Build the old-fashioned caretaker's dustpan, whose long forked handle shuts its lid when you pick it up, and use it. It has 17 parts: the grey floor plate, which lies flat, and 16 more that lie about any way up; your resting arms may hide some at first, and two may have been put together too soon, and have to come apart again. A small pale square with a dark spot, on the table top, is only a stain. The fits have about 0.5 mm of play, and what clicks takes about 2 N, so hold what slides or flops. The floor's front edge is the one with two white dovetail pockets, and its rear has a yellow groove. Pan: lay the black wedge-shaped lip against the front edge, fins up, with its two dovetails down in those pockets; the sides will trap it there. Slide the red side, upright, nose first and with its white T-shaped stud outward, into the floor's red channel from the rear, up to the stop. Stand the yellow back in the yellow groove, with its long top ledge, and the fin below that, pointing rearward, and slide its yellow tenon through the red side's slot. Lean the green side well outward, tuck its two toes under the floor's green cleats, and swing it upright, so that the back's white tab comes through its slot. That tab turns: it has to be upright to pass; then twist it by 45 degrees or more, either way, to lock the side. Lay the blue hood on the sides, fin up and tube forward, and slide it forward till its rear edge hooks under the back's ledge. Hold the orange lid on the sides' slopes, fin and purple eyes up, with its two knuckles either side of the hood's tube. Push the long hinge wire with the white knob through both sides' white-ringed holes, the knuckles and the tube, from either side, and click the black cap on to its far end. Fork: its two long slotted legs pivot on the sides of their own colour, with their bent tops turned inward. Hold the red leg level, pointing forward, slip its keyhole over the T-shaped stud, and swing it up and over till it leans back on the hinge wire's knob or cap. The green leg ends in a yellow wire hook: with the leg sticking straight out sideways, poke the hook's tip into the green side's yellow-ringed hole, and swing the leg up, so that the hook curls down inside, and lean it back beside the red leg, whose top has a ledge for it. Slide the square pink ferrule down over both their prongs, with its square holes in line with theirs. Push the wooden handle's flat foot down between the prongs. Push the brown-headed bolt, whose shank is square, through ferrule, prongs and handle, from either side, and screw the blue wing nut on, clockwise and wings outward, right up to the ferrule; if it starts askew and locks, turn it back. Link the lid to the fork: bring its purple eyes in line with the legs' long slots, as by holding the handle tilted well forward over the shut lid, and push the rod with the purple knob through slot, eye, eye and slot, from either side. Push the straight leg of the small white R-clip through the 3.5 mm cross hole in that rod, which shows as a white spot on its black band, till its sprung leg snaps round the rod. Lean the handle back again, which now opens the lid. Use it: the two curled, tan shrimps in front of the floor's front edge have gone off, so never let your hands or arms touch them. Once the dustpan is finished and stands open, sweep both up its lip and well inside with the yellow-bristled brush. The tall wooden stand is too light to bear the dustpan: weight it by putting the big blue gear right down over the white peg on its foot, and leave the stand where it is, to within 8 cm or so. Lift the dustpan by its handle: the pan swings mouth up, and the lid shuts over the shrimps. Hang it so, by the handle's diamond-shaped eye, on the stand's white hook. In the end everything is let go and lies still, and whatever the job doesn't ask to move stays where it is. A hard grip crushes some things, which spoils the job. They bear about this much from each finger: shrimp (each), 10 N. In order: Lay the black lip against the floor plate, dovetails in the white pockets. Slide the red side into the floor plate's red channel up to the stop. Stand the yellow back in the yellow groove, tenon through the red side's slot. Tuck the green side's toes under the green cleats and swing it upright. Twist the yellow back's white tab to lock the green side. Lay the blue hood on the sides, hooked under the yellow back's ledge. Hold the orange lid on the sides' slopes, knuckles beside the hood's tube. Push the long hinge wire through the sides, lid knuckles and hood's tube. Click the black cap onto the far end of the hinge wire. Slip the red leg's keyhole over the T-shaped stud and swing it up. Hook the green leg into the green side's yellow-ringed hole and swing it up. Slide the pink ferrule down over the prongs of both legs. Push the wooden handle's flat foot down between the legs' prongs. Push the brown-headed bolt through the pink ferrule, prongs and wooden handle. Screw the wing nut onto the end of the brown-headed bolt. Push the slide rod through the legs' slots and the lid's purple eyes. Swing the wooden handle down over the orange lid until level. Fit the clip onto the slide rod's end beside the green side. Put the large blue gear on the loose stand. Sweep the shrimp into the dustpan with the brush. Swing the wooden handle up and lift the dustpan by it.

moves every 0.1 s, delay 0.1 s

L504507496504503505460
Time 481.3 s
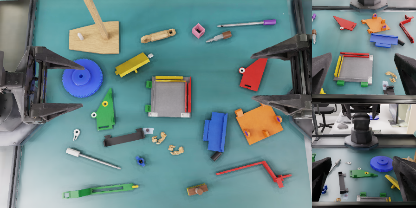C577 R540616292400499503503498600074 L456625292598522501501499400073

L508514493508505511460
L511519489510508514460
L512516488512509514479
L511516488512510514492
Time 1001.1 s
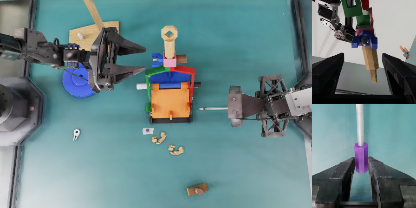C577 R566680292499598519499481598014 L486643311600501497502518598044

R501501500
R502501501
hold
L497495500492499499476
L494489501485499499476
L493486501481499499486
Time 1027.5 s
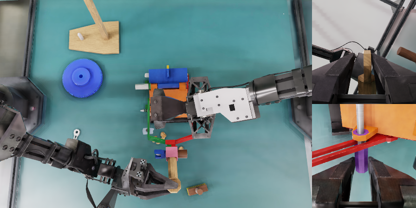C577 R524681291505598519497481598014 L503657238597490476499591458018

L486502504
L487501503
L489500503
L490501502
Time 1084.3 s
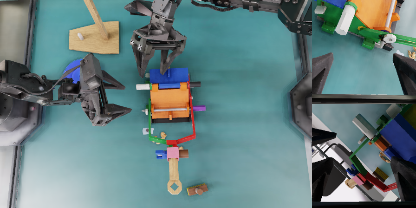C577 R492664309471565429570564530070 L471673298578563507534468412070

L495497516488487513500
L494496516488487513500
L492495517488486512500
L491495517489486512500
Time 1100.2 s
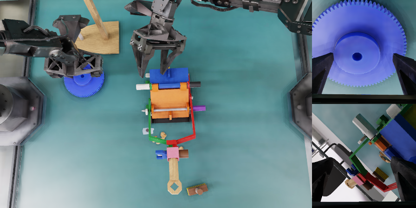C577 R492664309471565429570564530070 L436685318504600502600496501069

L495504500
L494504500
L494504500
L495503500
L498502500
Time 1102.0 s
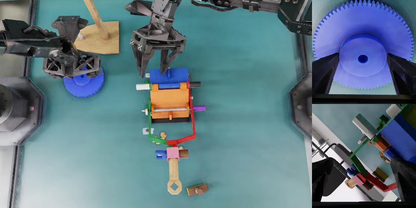C577 R492664309471565429570564530070 L434686317501600501600499502055

L504471502
L507478503
L507486502
L507492502
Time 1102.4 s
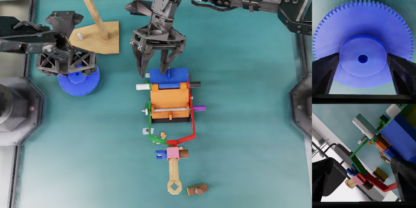C577 R492664309471565429570564530070 L432679317500600500600500502055

L508493502
L508493502
L507494502
L506495502
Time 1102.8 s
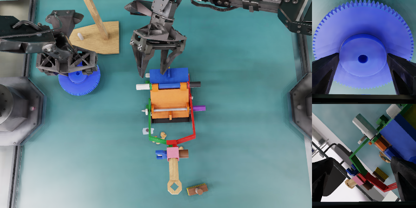C577 R492664309471565429570564530070 L433679317501600501600499502055

L503497501
L502498501
hold
hold
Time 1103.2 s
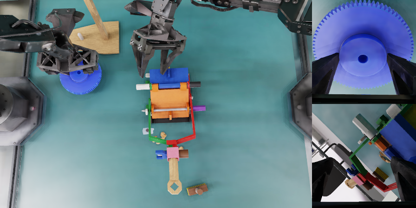C577 R492664309471565429570564530070 L434678318502600501600498502055

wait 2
L505490493502504496490
L509480486504508491490
L512470478506511486490
L509466474506511485490
L504463476506508483490
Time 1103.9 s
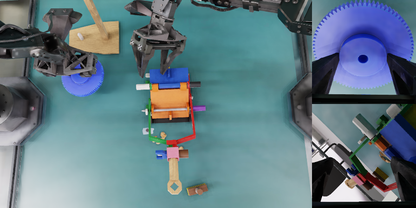C577 R492664309471565429570564530070 L438669313515599506599485492055

L500462480505505482490
L496463493504497483490
L492467503502490484490
L489476515501484488490
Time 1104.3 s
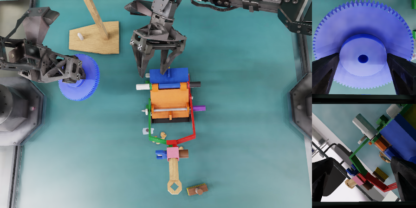C577 R492664309471565429570564530070 L439654307538592512592463486055

L489482523500480491490
L488490529498478496490
L488494531497478498490
L489496534496477499490
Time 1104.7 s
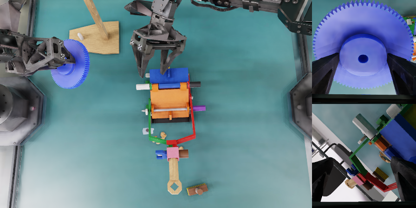C577 R492664309471565429570564530070 L435647314544587521588453507055

L490496535496477500490
L490499536495478502490
L490502536495478503490
L489507537494478504490
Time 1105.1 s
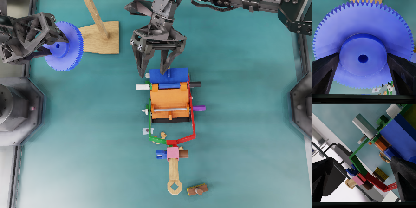C577 R492664309471565429570564530070 L431646325538588528583454533055

L489509536493478504490
L489513537492479506490
L489517537491480507490
L492523535490482508490
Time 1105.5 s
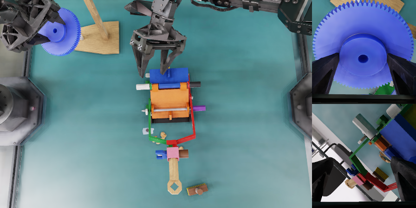C577 R492664309471565429570564530070 L427650338524593527572464559055

L494528533488484509490
L497521524491489507490
L502524518492493507490
L505527515492496507490
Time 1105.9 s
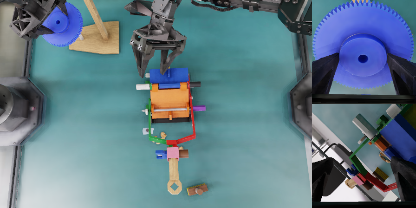C577 R492664309471565429570564530070 L426657345513597520566477572055

L506528513491497507490
L504521511493497505490
L504518507495498504490
L504516504496499504490
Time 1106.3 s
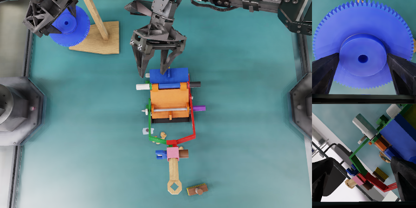C577 R492664309471565429570564530070 L428665349505599511566488574055

L505514502496500503490
L504512502497500503490
L504510501498500503490
L504509500498500502490
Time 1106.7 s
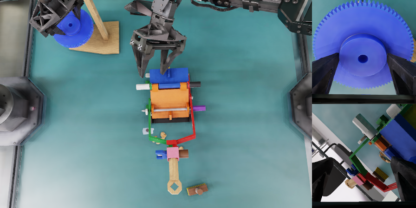C577 R492664309471565429570564530070 L429669350502600507566494575055

L505509500497501502490
L504509501497500502490
L503507501
L502505500
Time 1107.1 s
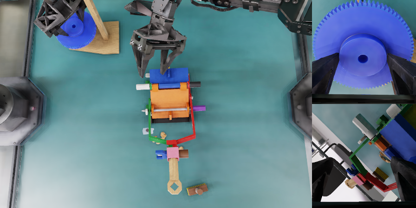C577 R492664309471565429570564530070 L431671350500600504566497575055

L501503499
hold
L500502499
hold
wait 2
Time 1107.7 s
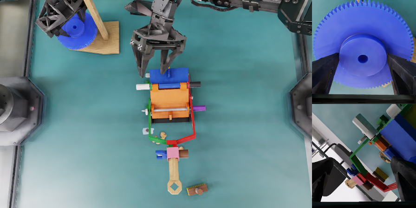C577 R492664309471565429570564530070 L431672350499600504567498574055

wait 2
L500503500
L500506500
L500508500
L499507500
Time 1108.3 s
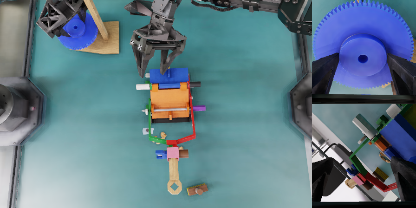C577 R492664309471565429570564530070 L431673350500600504566497575055

L498505498
L497504498
L497504497
L497504497
